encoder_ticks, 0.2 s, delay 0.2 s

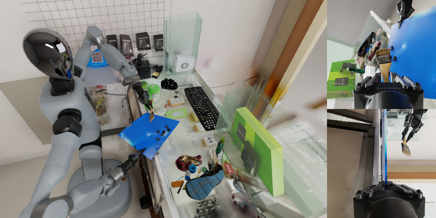R joints -139 13 36 123 -45 -11 47, 330 -222 17, 84 54 0, 0 1 100, 4. L joints 118 31 -62 -122 -21 -13 4, 428 6 120, 30 -84 -45, -50 26 -83, 23. Camera 255 -861 983, 20 68 -70, 96 -28 0
471,2195,2457,3443,1541,1923,2587,4,3393,2396,1339,655,1811,1903,2089,23

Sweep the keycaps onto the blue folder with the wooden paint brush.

624,2288,2289,3495,1519,1798,2517,0,3466,2468,1303,805,1405,1962,2202,0
